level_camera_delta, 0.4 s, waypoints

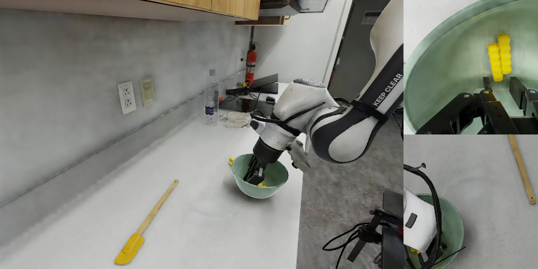R 152 430 493, -29 95 9, -23 2 -97, 28. Camera 456, 0 47 88, 100 -1 0

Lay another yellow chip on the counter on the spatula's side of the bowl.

R500503499500500500501
